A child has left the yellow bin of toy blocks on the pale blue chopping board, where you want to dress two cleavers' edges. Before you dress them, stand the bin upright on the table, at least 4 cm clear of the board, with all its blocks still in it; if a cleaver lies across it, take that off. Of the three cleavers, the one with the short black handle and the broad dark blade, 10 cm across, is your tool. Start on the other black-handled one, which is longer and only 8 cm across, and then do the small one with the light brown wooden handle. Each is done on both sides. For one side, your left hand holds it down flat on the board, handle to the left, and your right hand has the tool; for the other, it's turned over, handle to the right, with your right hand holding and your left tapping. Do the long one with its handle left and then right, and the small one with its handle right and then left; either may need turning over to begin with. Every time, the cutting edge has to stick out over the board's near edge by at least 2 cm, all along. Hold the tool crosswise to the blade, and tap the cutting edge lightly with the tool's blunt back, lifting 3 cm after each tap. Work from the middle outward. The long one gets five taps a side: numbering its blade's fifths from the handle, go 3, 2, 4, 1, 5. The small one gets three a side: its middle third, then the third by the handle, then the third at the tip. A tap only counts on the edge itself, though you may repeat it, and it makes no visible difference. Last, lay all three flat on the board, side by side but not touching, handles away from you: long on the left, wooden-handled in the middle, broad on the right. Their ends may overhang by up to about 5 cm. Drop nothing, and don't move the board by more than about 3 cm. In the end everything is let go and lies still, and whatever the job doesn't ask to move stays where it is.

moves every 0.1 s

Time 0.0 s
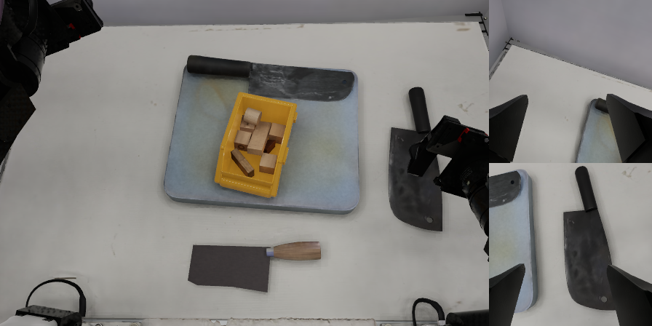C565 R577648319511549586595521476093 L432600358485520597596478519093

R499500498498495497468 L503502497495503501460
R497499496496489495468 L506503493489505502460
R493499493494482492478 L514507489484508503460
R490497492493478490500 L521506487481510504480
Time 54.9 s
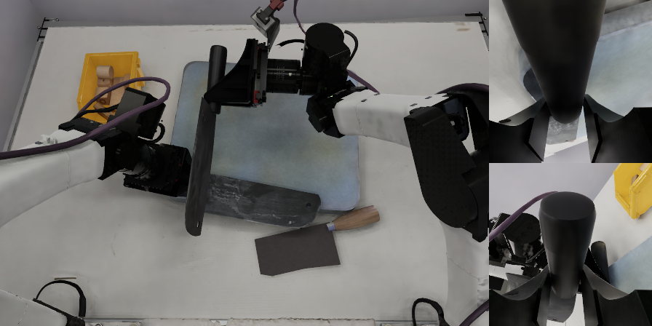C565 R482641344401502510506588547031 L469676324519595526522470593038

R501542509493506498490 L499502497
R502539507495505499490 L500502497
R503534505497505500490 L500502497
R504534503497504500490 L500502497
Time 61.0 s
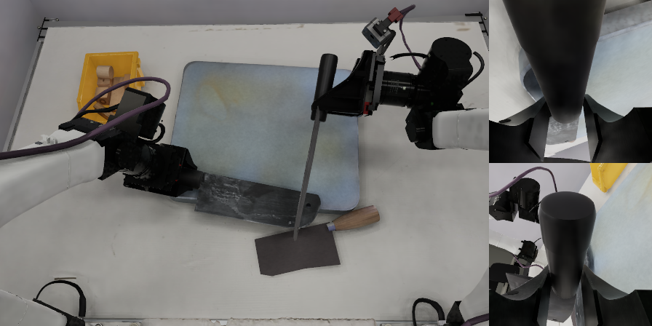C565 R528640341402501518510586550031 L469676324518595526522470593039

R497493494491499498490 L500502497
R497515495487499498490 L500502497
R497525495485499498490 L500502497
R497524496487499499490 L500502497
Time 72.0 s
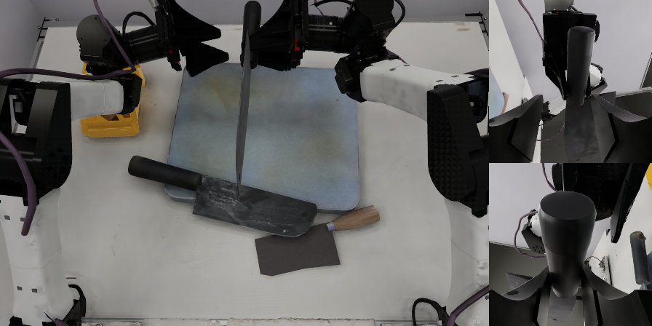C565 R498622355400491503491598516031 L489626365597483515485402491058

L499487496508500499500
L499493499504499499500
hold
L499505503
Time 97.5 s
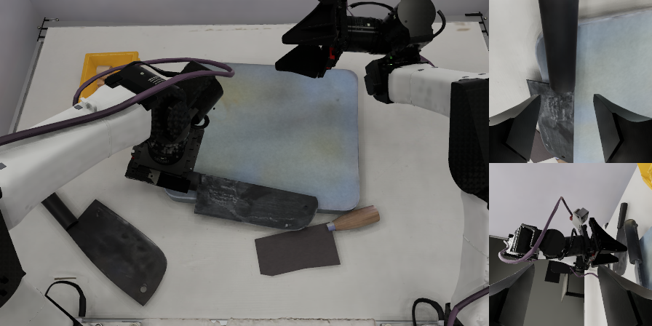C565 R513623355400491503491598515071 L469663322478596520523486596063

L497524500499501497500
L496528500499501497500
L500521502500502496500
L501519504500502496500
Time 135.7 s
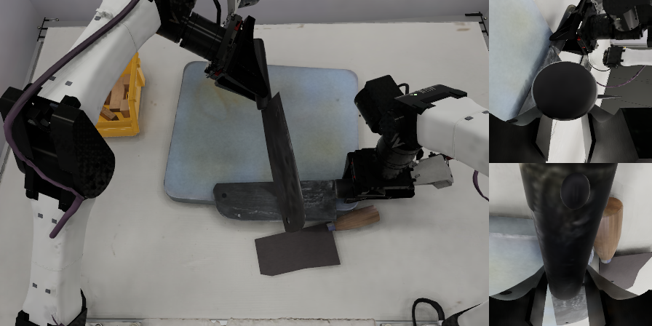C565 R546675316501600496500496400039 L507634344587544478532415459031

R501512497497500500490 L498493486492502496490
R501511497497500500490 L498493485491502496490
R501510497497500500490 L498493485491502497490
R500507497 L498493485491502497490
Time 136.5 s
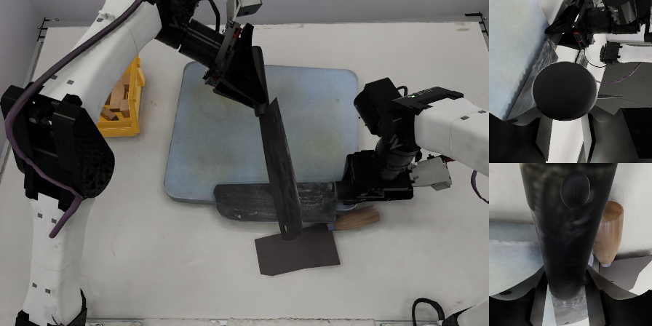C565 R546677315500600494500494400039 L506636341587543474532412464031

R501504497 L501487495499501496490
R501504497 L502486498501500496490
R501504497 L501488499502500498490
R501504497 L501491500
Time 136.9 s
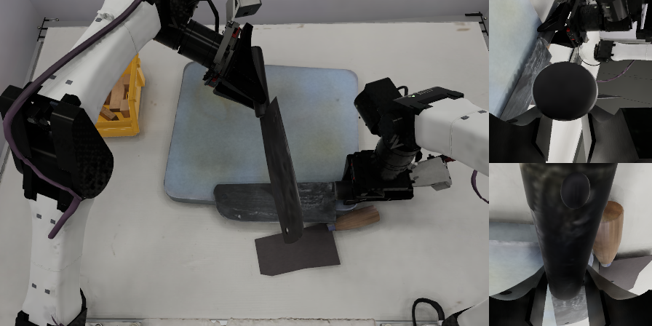C565 R546677315500600494500494400039 L506633340588540473530411465031

R501504497 L501494501
R501503497 L501498502
R501503497 L501501502
R501503497 L501502502
R500503497 L501502502
R500503497 L500502502
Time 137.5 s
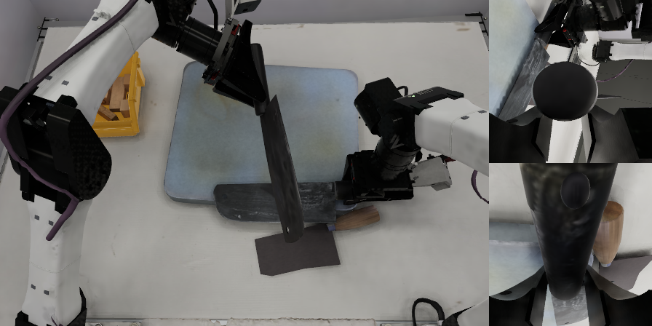C565 R546677315500600494500494400039 L506632340588539473529411465031

R500503498 L500502503
R501503498 L500502503
R501503498 L500502502
R501503498 L500503502
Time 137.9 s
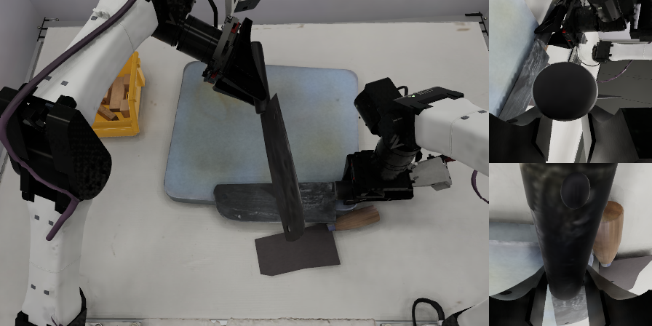C565 R546677315500600494500494400039 L506631340588539474529411464031

R500503498 L500504501
R500503498 L500504501
R500503498 L503516502503503498490
R501503498 L506527503505507494490
R501503498 L505542503505507495490
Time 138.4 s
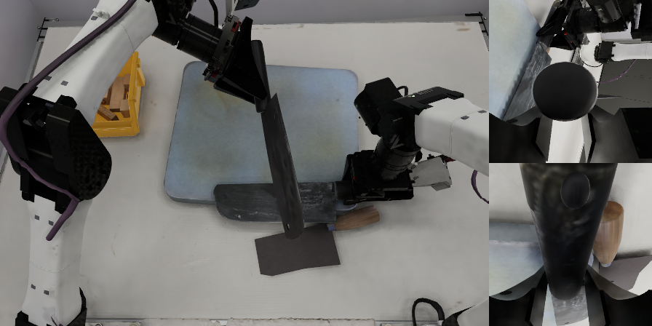C565 R546677315500600494500494400039 L506632341588539474527412460031

R501503498 L504556501502505496490
R500503498 L502553500499503498490
R500503497 L501550500499503498490
R500503498 L502539502502502497490
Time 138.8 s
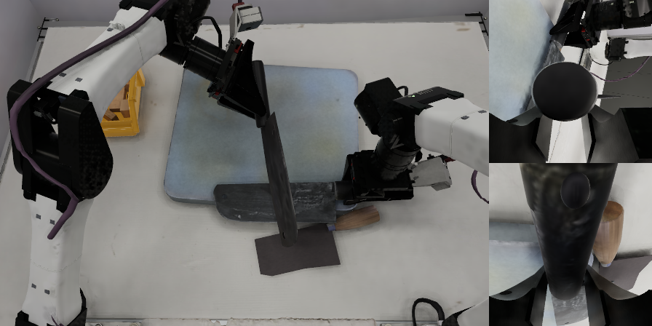C565 R546677315500600494500494400039 L506643341588538472525412460031

R501503498 L502539502501502497490
R501503498 L501544498
R501503498 L501541498
R500503498 L501542498
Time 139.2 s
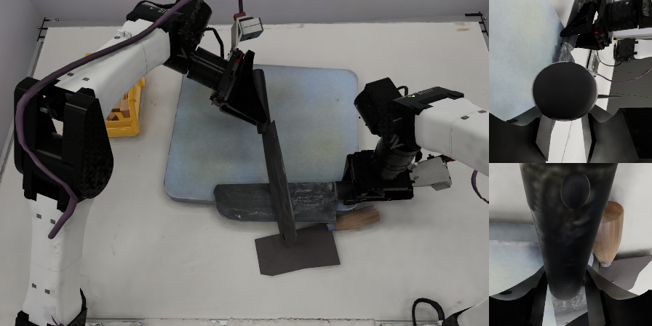C565 R546677315500600494500494400039 L507650342588538473524413458031

R500503498 L500535497
R501503498 L500532499
R501503498 L499504500
R500503498 L499477501
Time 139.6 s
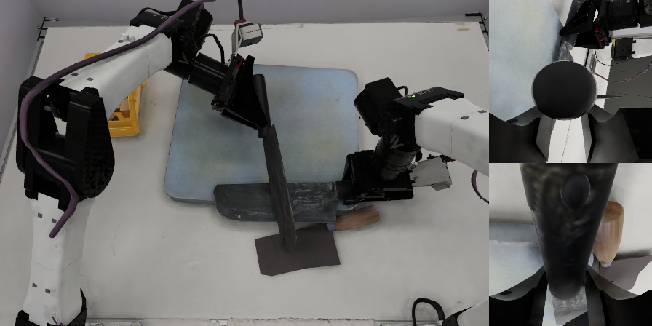C565 R546677315500600494500494400039 L507651341589535471522411460031

R500503498 L499460501
R500503498 L499449499
R501503498 L512469493497502501490
R501503498 L525492488493503502490
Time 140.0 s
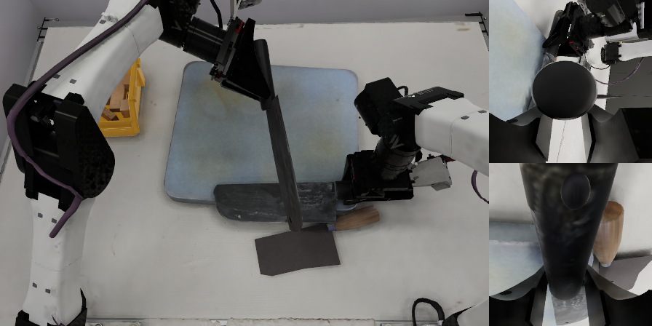C565 R546677315500600494500494400039 L509634344590534474519414452031

R501503498 L539510488491503501490
R500503498 L536515489492503501490
R500503498 L526530495495502501490
R500503498 L511544502497500501490
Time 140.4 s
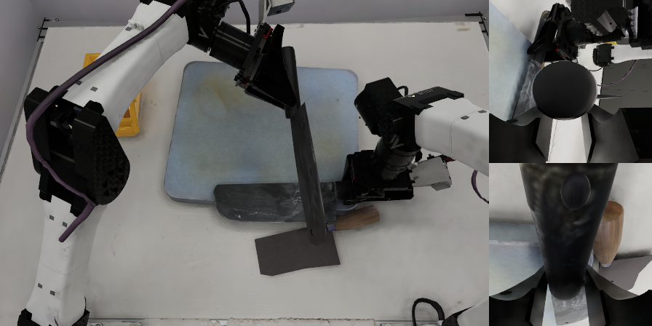C565 R546677315500600494500494400039 L519635339589533469517412455031

R501503498 L503546504497499501490
R501503498 L499547505497499501490
R501503498 L500540506
R501503498 L500540506
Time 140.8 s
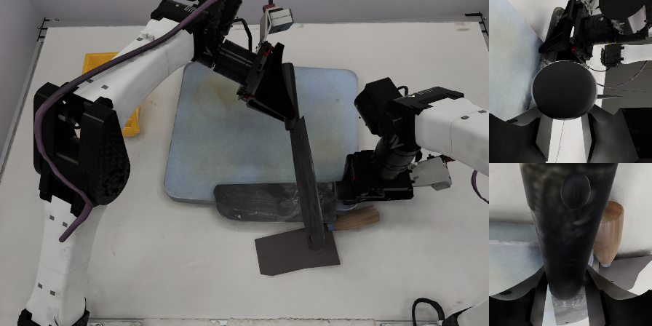C565 R546677315500600494500494400039 L519644339589533469518412457031

R501503498 L500544503
R500503498 L499546502
R500503498 L500547502
R500503498 L500539502
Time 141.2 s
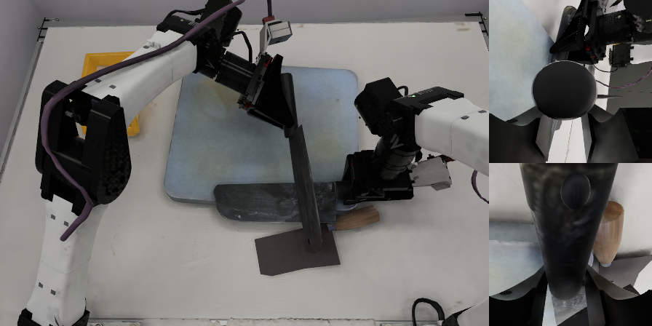C565 R546677315500600494500494400039 L519651340589533469518412456031

R501503498 L499530501
R501503498 L499501503
R501503498 L499475503
R500503498 L499458503
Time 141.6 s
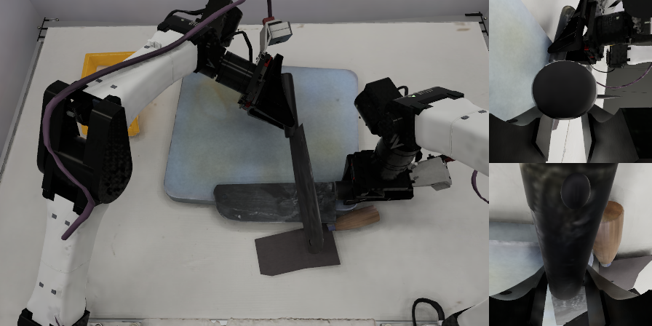C565 R546677315500600494500494400039 L519650339589532468518411459031

R501503498 L498447502
R501503498 L497468497
R501503498 L495492494495500504490
R500503498 L495513493493500505490
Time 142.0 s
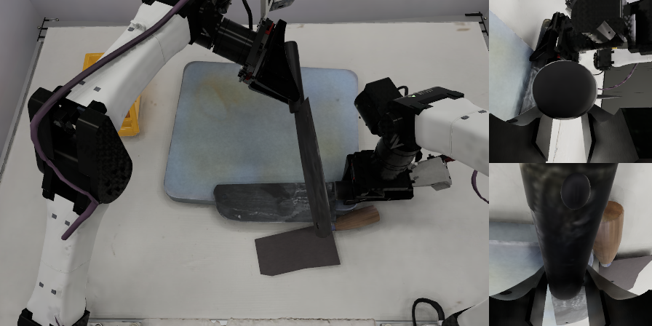C565 R546677315500600494500494400039 L520633341590532470515413453031

R500503498 L496516495494500504490
R501503498 L497515498496500503490
R501503498 L498515499497500503490
R501503498 L498515499497500503490
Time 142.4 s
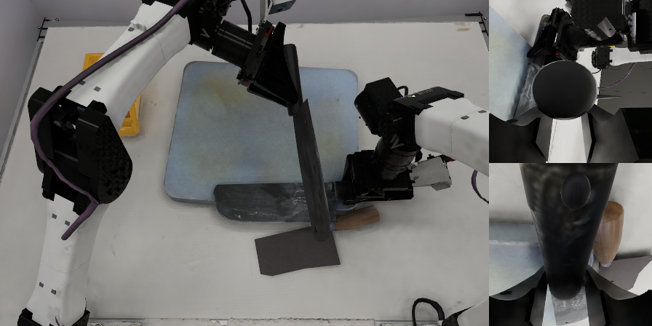C565 R546677315500600494500494400039 L519634340590532469517412456031

R500503498 L498514500498500502490
R500503498 L499513500
R501503498 L499510501
R501503498 L500505502
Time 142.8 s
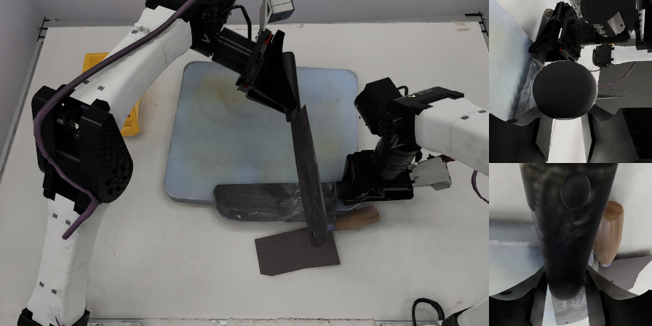C565 R546677315500600494500494400039 L519637339589533468518411459031

R501503498 L501501503
R500503498 L501498503
R500503498 L501498503
R501503498 L501498502
R501503498 L501498502
R501503498 L501498502
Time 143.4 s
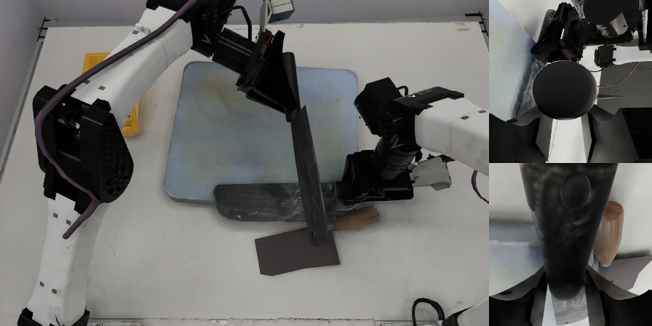C565 R546677315500600494500494400039 L519638340589533468518411458031

R500503498 L500498501
R500503498 L500498500
R501503498 L500498500
R501503498 L500498500
R501503498 L485499500499499501490
R500503498 L470500500499498502490
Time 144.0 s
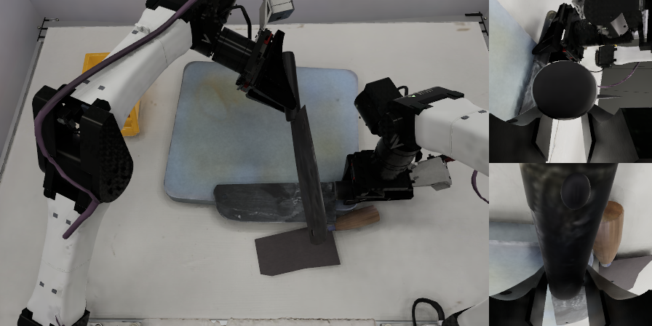C565 R546677315500600494500494400039 L518638341589533469518411457031

R501503498 L456501500498497504490
R501503498 L460499497497498504490
R501503498 L459494492497499504490
R500503498 L460491487498500503490
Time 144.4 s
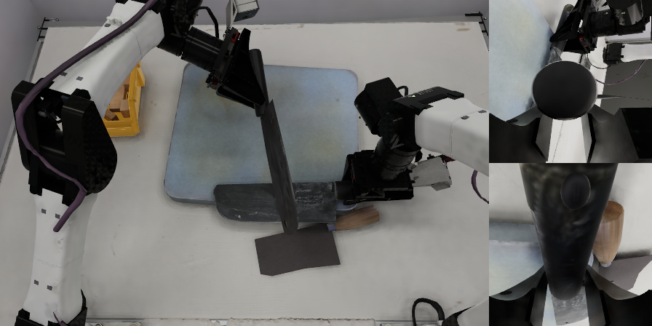C565 R546677315500600494500494400039 L505641345590536474524412459031

R500503498 L457490484497500503490
R501503498 L466489484497501503490
R501503498 L478502483497501502490
R501503498 L489515483497502501490
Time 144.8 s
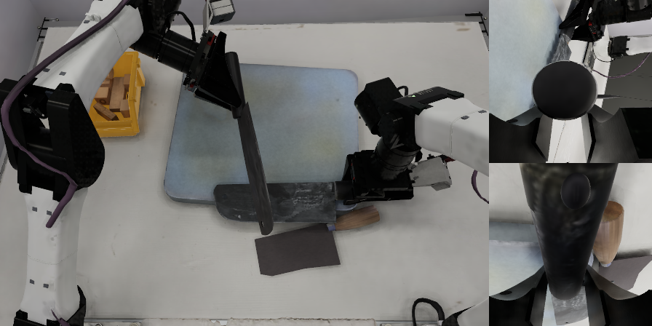C565 R546677315500600494500494400039 L495644345589538475526412460031

R500503498 L496515484498502501490
R500503498 L501516487
R501503498 L502514491
R501503498 L503515491
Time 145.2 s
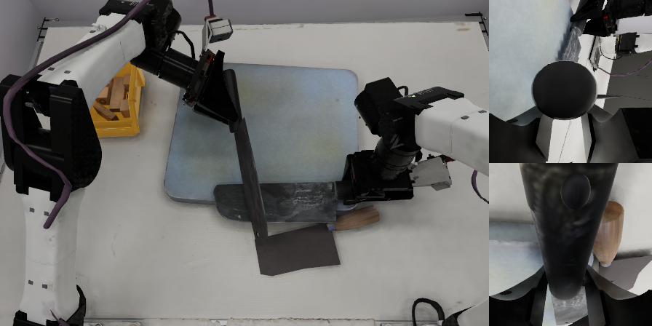C565 R546677315500600494500494400039 L494653343588538473527411463031

R501503498 L503515491
R500503498 L503515494503502499490
R501503498 L504517497505502498490
R501503498 L503513498506502499490
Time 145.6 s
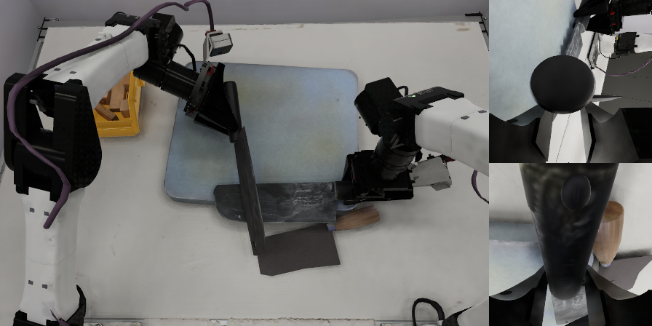C565 R546677315500600494500494400039 L494658341589536472527409468031

R501503498 L503510499507502499490
R501503498 L502481501508503500490
R501503498 L502455500508503501490
R501503498 L502438500508503501490
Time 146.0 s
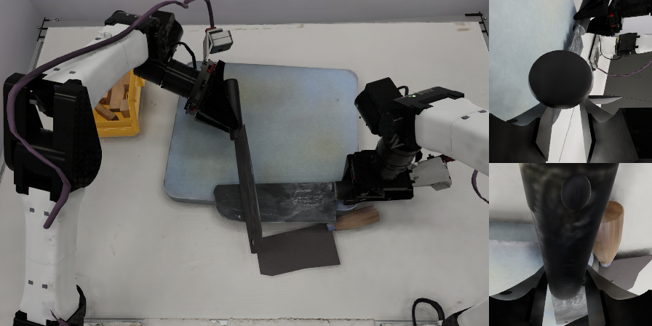C565 R546677315500600494500494400039 L494657342589536473526410466031

R501503498 L502428496505503500490
R501503498 L515444486499503499490
R501503498 L529462479494504499490
R501503498 L543480477491505498490
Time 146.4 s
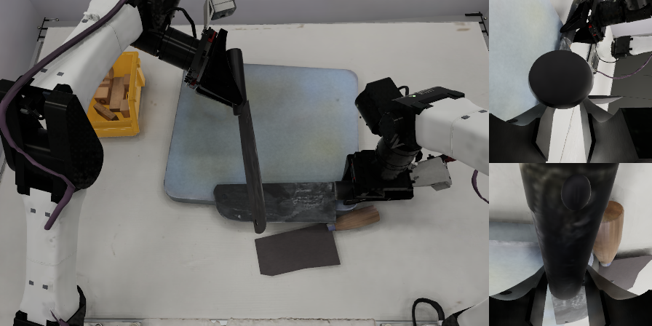C565 R546677315499600494500494400039 L498642345589538475524414455031

R502503498 L538484480492504498490
R502503498 L540484487495503496490
R502503499 L540485493496502495490
R501503498 L545485496496502494490
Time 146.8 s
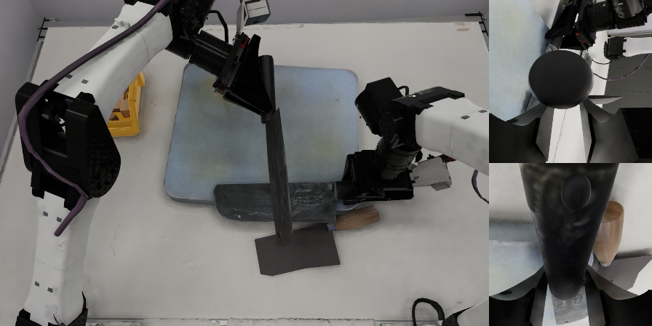C565 R546677315499600494500494400039 L509641341588537470522413456031

R501503498 L534486497496501494490
R501503498 L540488495496502494490
R502503498 L544489494495503493490
R502503498 L549490495495504493490
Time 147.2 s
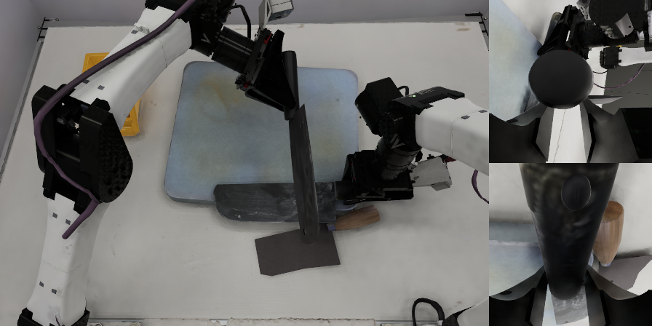C565 R546677315499600494500494400039 L519639341589535470520413455031

R502503498 L540491495496504493490
R502503498 L526505495496503494490
R501503498 L511518494496502495490
R501503498 L505518496496501496490
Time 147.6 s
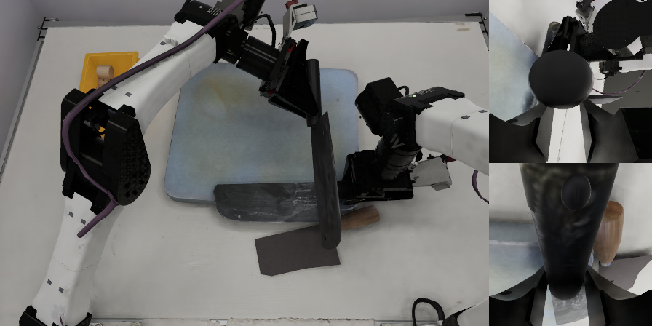C565 R546677315499600494500494400039 L528645340589533467517411458031

R501503498 L503518496498501496490
R502503498 L504510499501501495490
R502503498 L504511499501502494490
R502503498 L503511497500502495490
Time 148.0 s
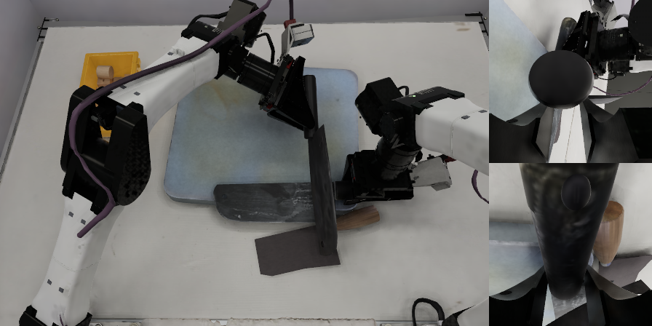C565 R546677315499600494500494400039 L529653340589532467517411458031

R502503498 L503513497500502495490
R502503498 L502518497500502496490
R501503498 L502515499501501497490
R501503498 L503510501503501497490
